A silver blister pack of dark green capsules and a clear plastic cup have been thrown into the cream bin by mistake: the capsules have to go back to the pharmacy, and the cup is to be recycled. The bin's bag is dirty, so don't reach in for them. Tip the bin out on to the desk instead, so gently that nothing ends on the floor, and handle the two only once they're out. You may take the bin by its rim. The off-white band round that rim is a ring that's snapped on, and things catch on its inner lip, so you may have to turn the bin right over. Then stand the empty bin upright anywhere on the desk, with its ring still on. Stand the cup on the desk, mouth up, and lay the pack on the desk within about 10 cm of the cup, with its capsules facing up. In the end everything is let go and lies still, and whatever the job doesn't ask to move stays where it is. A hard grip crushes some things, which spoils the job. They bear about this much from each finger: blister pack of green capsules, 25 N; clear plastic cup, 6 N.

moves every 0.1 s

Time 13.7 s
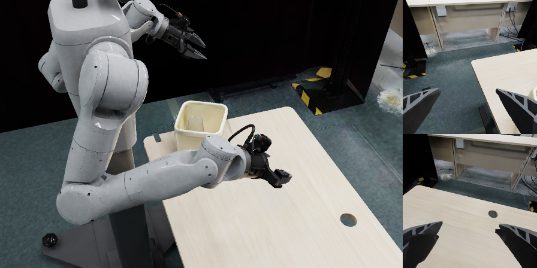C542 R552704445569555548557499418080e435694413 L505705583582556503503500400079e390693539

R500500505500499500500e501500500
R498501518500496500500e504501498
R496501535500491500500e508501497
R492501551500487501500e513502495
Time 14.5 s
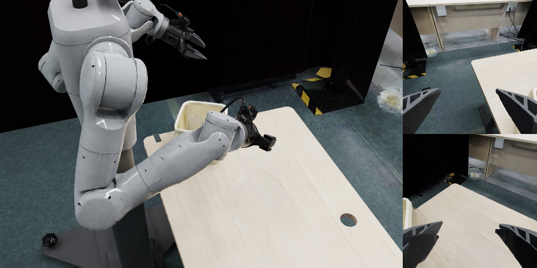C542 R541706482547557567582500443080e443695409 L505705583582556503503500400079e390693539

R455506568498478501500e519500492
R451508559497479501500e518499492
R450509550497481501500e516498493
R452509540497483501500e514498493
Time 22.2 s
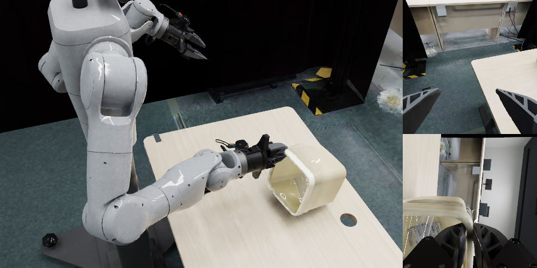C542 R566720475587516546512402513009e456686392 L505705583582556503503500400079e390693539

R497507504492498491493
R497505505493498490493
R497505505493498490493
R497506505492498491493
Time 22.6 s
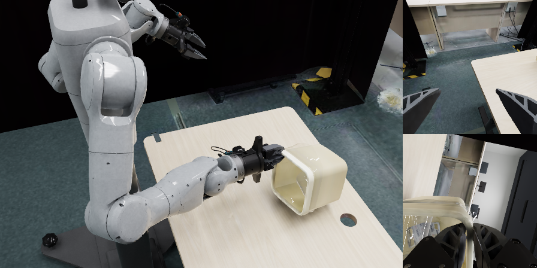C542 R564722477588509547498403524009e457687393 L505705583582556503503500400079e390693539

R496506505492498490493
R495505506492497489493
R492506507491497489493
R491505507491497489493
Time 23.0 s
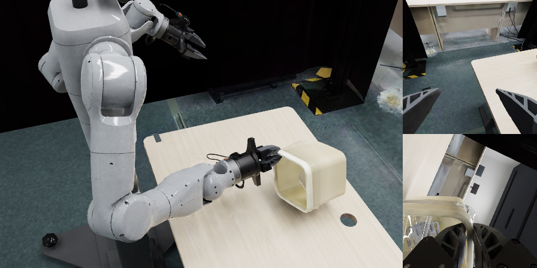C542 R562723479587503550484407534009e458688395 L505705583582556503503500400079e390693539

R489506508491496489493
R489505508490496488493
R489503505490497488493
R488500502491496488493
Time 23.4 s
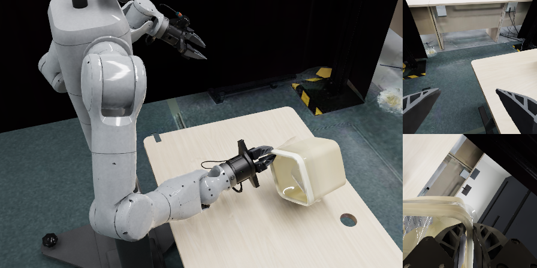C542 R558725482584496554467417545009e459689396 L505705583582556503503500400079e390693539

R487498499491496487493
R487496495491496487493
R486496494491496488493
R486496492491496488493
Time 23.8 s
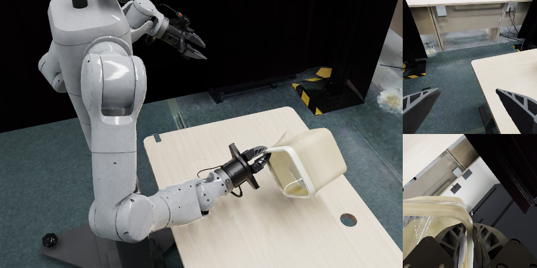C542 R552722480579486560448433553009e459687392 L505705583582556503503500400079e390693539

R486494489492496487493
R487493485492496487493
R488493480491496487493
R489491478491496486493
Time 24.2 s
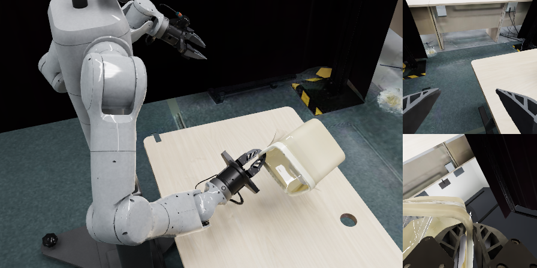C542 R547718474572479566434450556009e459683388 L505705583582556503503500400079e390693539

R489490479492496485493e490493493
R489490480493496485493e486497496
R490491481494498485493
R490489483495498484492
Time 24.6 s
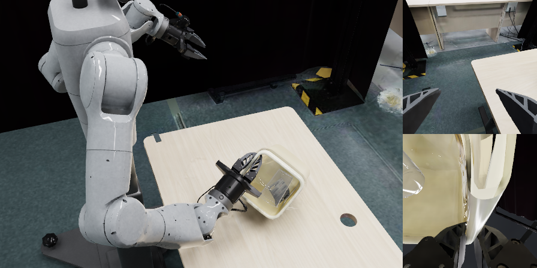C542 R543713467562470572422472555009e456681386 L505705583582556503503500400079e390693539

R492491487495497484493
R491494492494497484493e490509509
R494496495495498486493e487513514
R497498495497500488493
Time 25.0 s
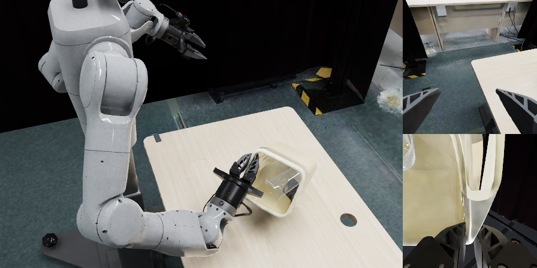C542 R539710465551462577416493553009e454683388 L505705583582556503503500400079e390693539

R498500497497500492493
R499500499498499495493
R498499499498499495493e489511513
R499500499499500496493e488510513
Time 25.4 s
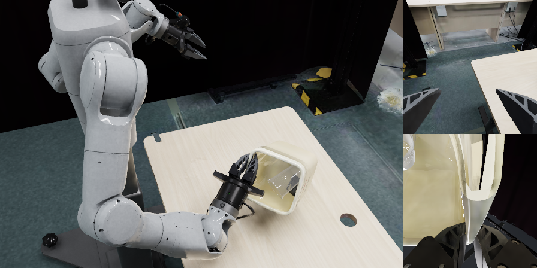C542 R538710465547460579414502552009e453685391 L505705583582556503503500400079e390693539

R502500497
R500502499
hold
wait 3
R502499500501500502493
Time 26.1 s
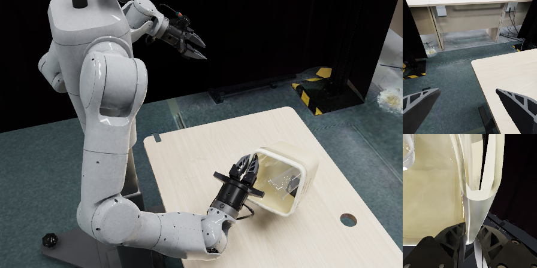C542 R539710464548460578415502553009e452687393 L505705583582556503503500400079e390693539

R505499501502500505493
R510497503505501509493
R514496504507501513493e487507511
R516495505509501515493e485508513
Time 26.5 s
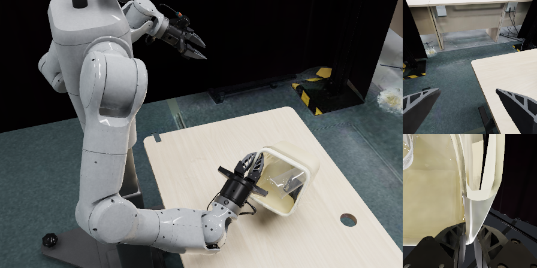C542 R544709465554462575417485553009e450688394 L505705583582556503503500400079e390693539

R518492503510503516493
R519493504510503516493
R517494505510502516493
R516498506511501516493
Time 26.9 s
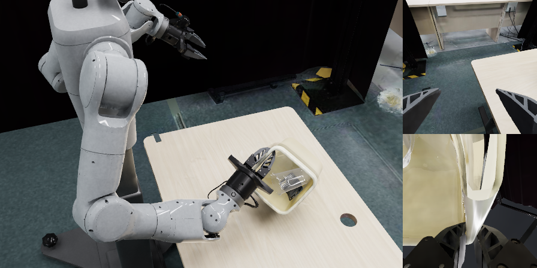C542 R552707466565466568425461553009e448689396 L505705583582556503503500400079e390693539

R515499506511501515493
R516502506512502514493
R517503506513503513493
R517506507514503513493
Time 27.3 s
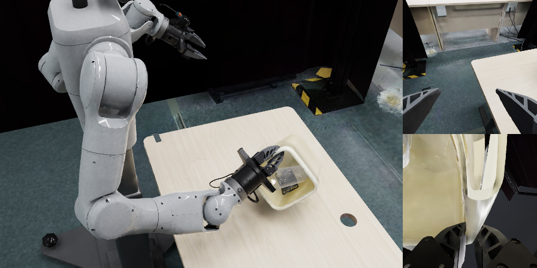C542 R560708468575470558439435545009e448691400 L505705583582556503503500400079e390693539

R517506506514502513493
R516507505514502513493
R515507505514502513493
R512510505515500512493
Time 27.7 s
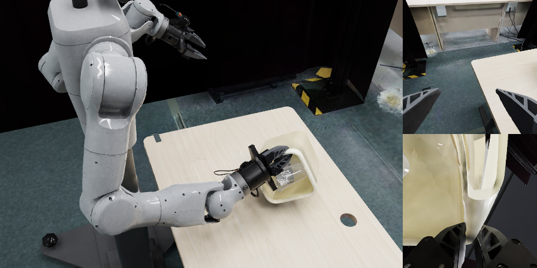C542 R566712469583474550455416530009e449695406 L505705583582556503503500400079e390693539

R510510505515500510493e507506511
R509512504516500509493
R508512505517498509493
R507512504516498509493
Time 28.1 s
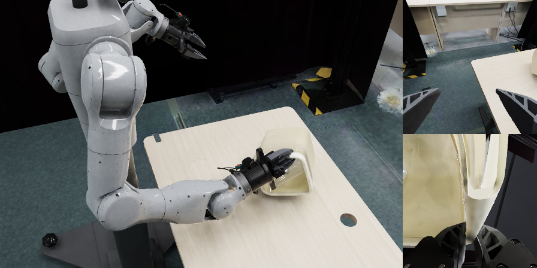C542 R570716470586474545466407511009e451697410 L505705583582556503503500400079e390693539

R506510503515498508493
R504508501515497507493
R502507500515496506493
R501507500514496506493
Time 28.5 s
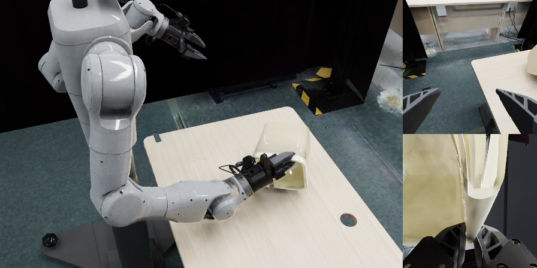C542 R571720471586474543478403486009e452698414 L505705583582556503503500400079e390693539

R500507501513496506493
R500503500514496505493
R500501499514496505493
R500498498514497504493
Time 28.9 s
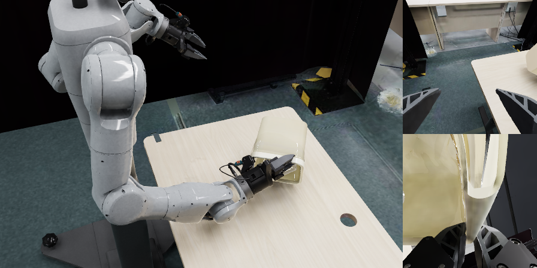C542 R571721470586472542487407466009e453699416 L505705583582556503503500400079e390693539

R499495498514497504493
R498493498515496504493
R498493497514496504493
R498493497514496504493
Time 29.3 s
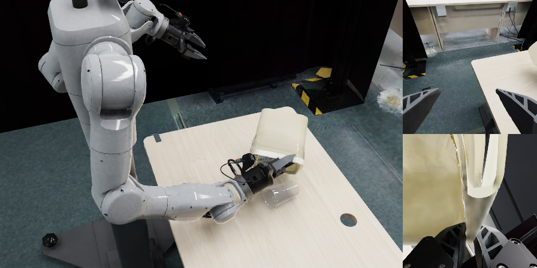C542 R571719469586469540494416446009e452699417 L505705583582556503503500400079e390693539

R497492497515496504493
R497491496516496504493
R497491495517496503493
R497490494517496503493
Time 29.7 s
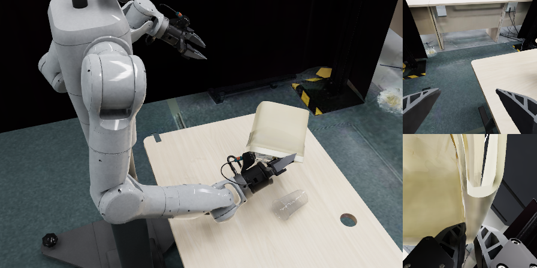C542 R571715467586464537502431428009e451699417 L505705583582556503503500400079e390693539

R496490494517495503493e499498495
R496489494517495502493e499498494
R496491496517495503493
R496492496517494503493
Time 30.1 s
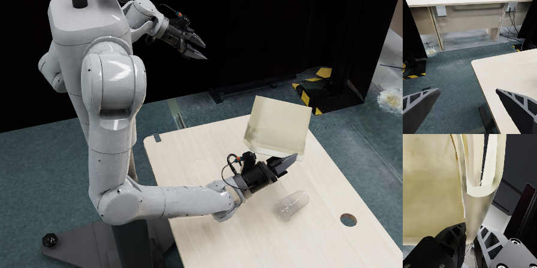C542 R570711464585459533509449414009e450699416 L505705583582556503503500400079e390693539

R495493495517494503493
R496494495516494504493
R495495496516493504493
R495495496516493503493
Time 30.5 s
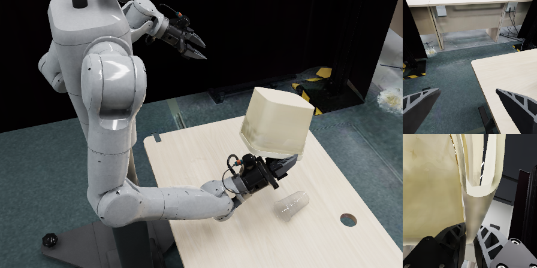C542 R569709461585456529518473405009e450698414 L505705583582556503503500400079e390693539

R495495496516493503493
R496495496516494503493
R496496497514494503493
R496497499509495502493e505496489
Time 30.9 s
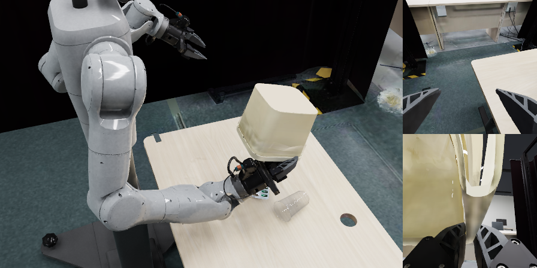C542 R568707458585454525527498404009e452697410 L505705583582556503503500400079e390693539

R496497500506497500493
R497498501503498500493
R498500502
hold
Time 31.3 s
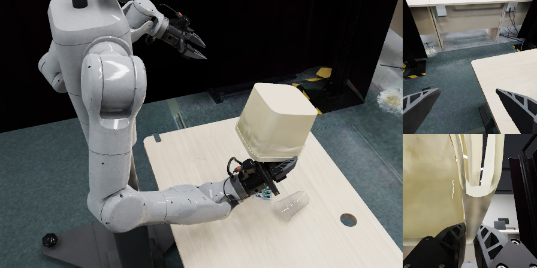C542 R568707458585454524529502404009e453696408 L505705583582556503503500400079e390693539

R499499502
R499499502
hold
hold
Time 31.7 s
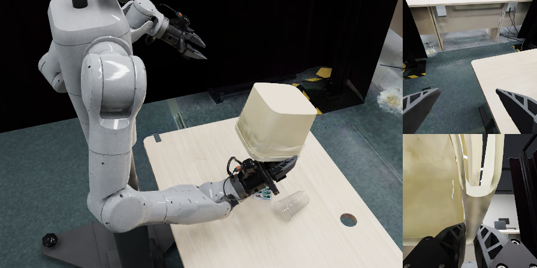C542 R568706459585453525529502404009e452696408 L505705583582556503503500400079e390693539

hold
R500498498498501499493
R500497495495503499493
R502493489490507498493
R502490485487509497493
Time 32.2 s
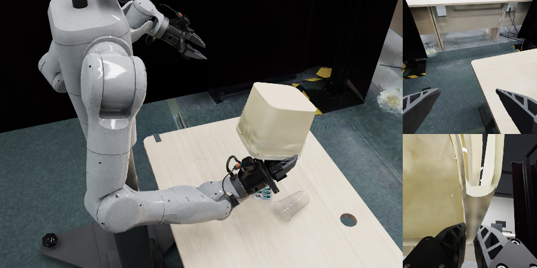C542 R568704457585454525524491403009e450696408 L505705583582556503503500400079e390693539

R503488482486510496493
R503488482485511496493
R503488482485511496493
R503487482485511496493
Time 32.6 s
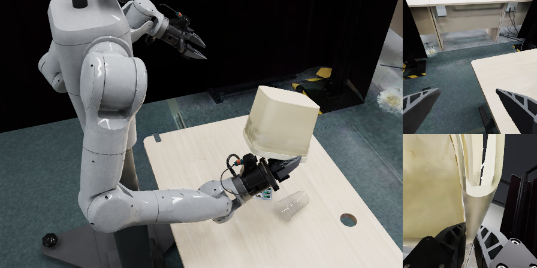C542 R569700450586455523509468406009e446695408 L505705583582556503503500400079e390693539

R503487482485511496493
R502487482485510496493
R502488482485510496493
R503487482484511496493
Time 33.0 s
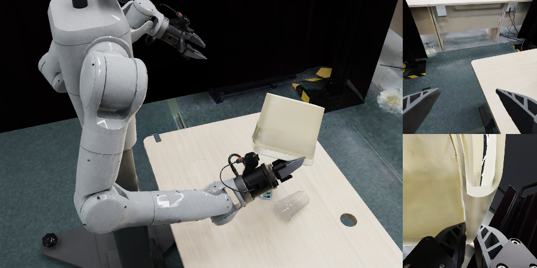C542 R570695445586455522495449414009e444694406 L505705583582556503503500400079e390693539

R504489484484510497493
R504491485484509498493
R506496487483508501493
R508499490483508503493
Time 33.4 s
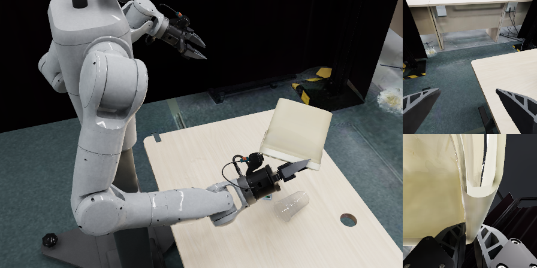C542 R572693439589460521484428433009e443692403 L505705583582556503503500400079e390693539

R508500492483507504493
R508500492483507505493
R508500492483507504493
R508500492483507504493
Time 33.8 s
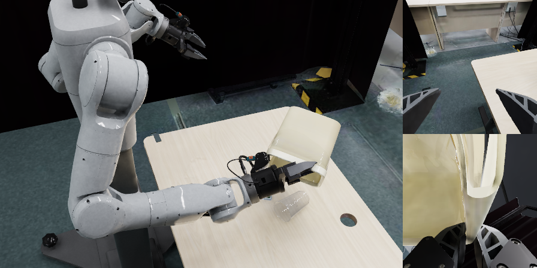C542 R576694437594472521484412455009e442690400 L505705583582556503503500400079e390693539

R508501492483507504493
R508499492483507504493
R508500493483507504493
R508499493483507504493
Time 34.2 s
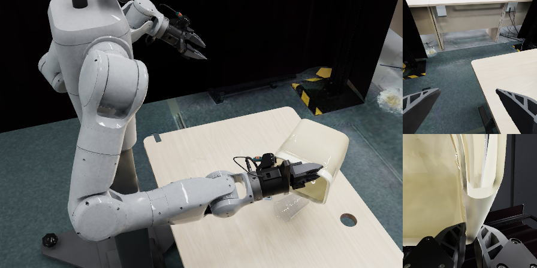C542 R579695433597484516487403481009e444688396 L505705583582556503503500400079e390693539

R509500494483506505493
R510498495483505504493
R514495496483503505493
R518494498483502506493
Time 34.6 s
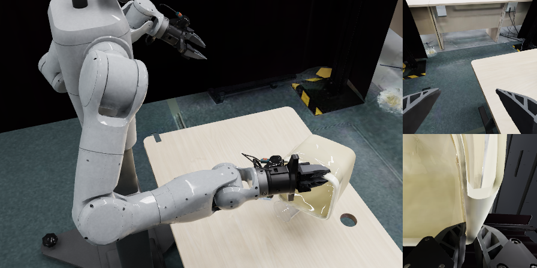C542 R584697431599498512497400506009e449685391 L505705583582556503503500400079e390693539

R520491499483501505493
R521491499483500506493
R522490499482501506493
R522489499482501506493
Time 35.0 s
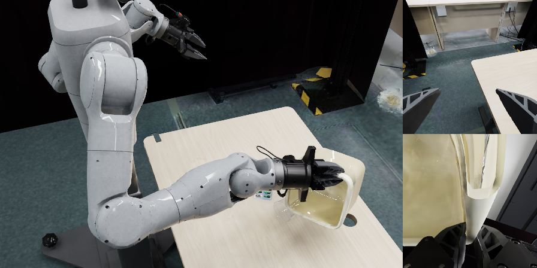C542 R592696430599512510508406532009e460680385 L505705583582556503503500400079e390693539

R522490500483500506493
R522489499483500506493
R522490498483500506493
R523489498483500506493
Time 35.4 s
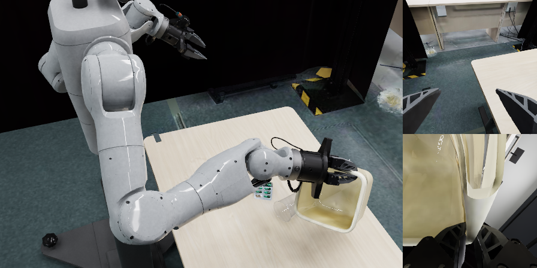C542 R599694430597524506517416552009e471674382 L505705583582556503503500400079e390693539

R523491497483501506493
R523491498483500506493
R522499499483498507493
R522505498484497507493
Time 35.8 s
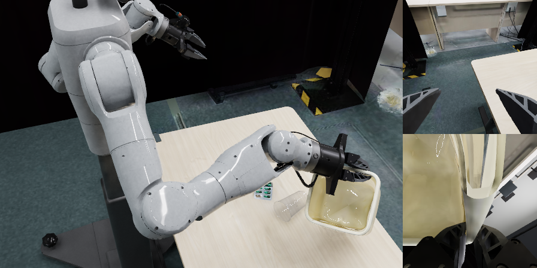C542 R608695430593538500526437573009e484670384 L505705583582556503503500400079e390693539

R520514497485496508493
R519518498485495508493
R518521498485495508493
R518522498486495509493
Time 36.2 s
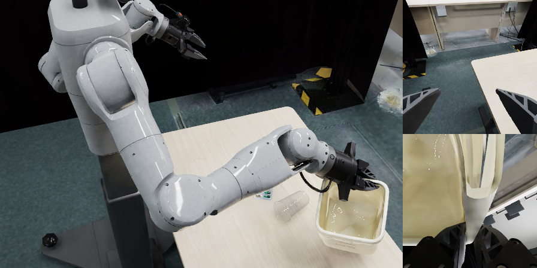C542 R614705429587550497526459588009e492670389 L505705583582556503503500400079e390693539

R518522498486495509493
R519521498485494509493
R517523500486494509493
R515521501488494508493
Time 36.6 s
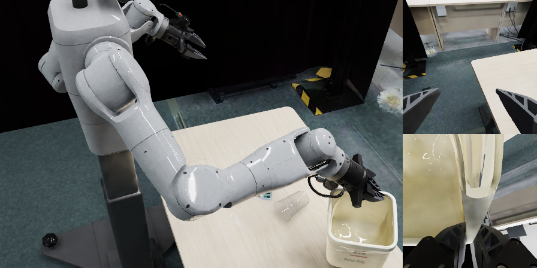C542 R620716429579561493521483596009e499670395 L505705583582556503503500400079e390693539

R510513502493496505493
R507510501495497503493
R505512502495497503493
R504513502495497504493
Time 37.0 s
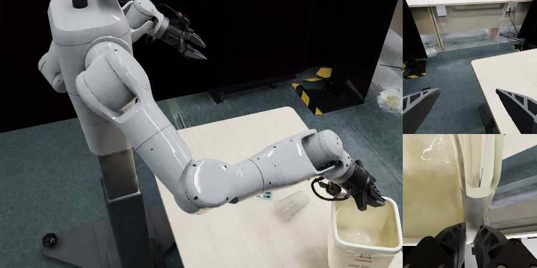C542 R622722430575565492517493598009e503670399 L505705583582556503503500400079e390693539

R504510502496497503493
R504506501497498502493
R503505501
R503503501499499501493
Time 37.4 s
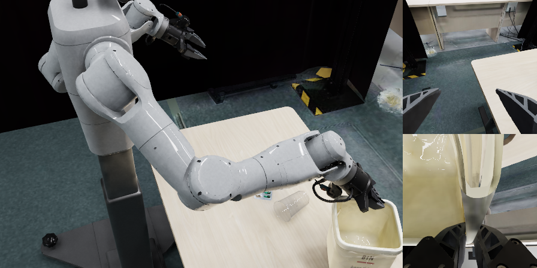C542 R623725430573568492514497599009e504670401 L505705583582556503503500400079e390693539

R502504501499499501493
R502503501499499501493
R502504501498498501493
R502503500
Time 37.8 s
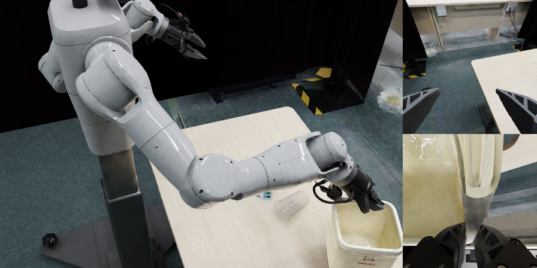C542 R623727431572569492512499599009e505670402 L505705583582556503503500400079e390693539

R502502500499499501493
hold
R502498500
R502498500
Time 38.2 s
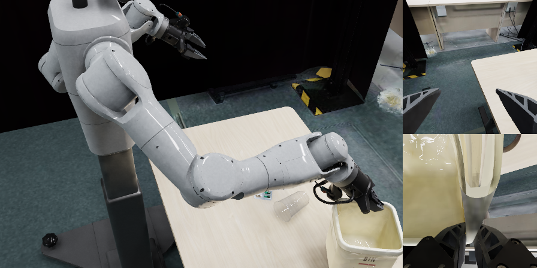C542 R623727431571570492511500599009e506669403 L505705583582556503503500400079e390693539

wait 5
R500506499
R500510499500501500493
R499510499
R499509500
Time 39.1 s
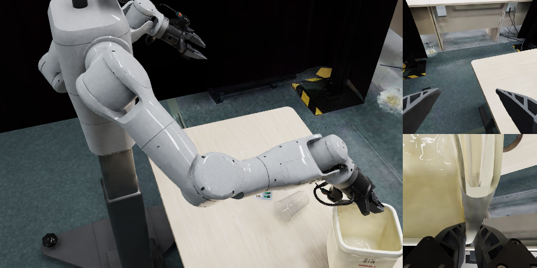C542 R624730431572569492512500599009e506670404 L505705583582556503503500400079e390693539

R499508499
R499508499
R499508499
R499506499
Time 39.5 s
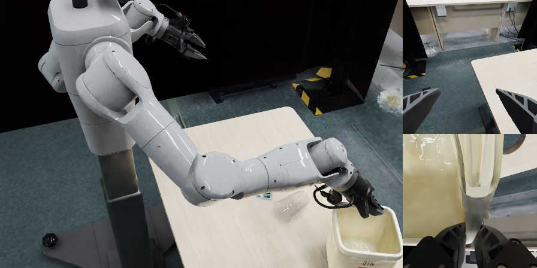C542 R624732431572569492512500599009e506671405 L505705583582556503503500400079e390693539

R499506500
R499506500
R499506500
R499504499
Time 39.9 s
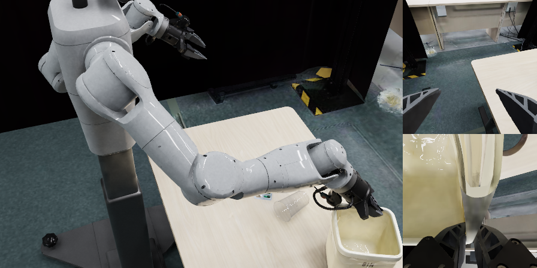C542 R624733431572569491512500599009e506671405 L505705583582556503503500400079e390693539

R498503500
R498503500
R498503500
R498503500
R498503500
R498503500
R498503500
R498502500500500500523
R498501500500500500523
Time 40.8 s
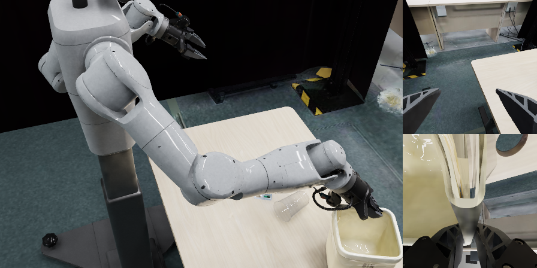C542 R623734431572569491512500599021e506671405 L505705583582556503503500400079e390693539

R498497500500500501516
R499491500
R498477499
R495467500
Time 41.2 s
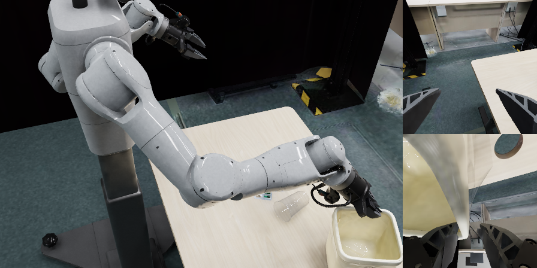C542 R622729431571570491512500599030e505670403 L505705583582556503503500400079e390693539

R491460501500500499540
R486458503500500499540
R488465502500500499535
R491474502500500499516
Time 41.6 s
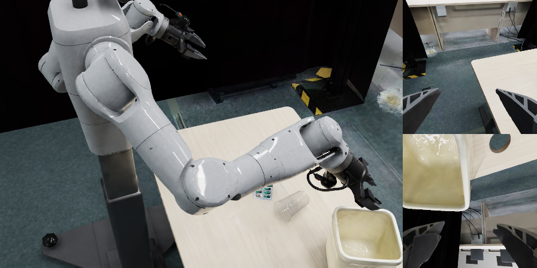C542 R616716431571570491513501599076e503667397 L505705583582556503503500400079e390693539

R495487501500500499506
R499494500
R501498499
R502497500
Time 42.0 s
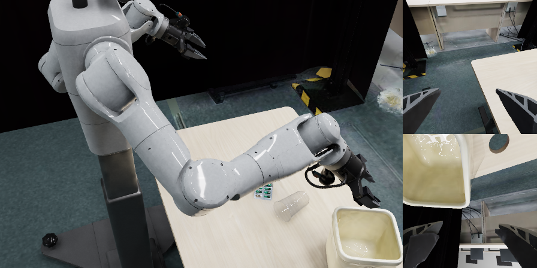C542 R615714431571570491512501599079e502667395 L505705583582556503503500400079e390693539

R501497500
R501497500
R501497500
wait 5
R500501503500498500500e501499500
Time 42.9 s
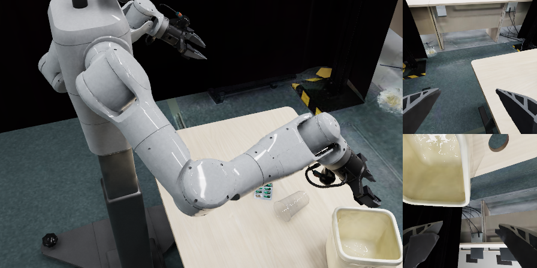C542 R616713432571570491512500599079e502666395 L505705583582556503503500400079e390693539

R498503513499494501500e502497499
R494508525497489502500e504494499
R489512535497484503500e505490498
R483518539496480505500e506488497
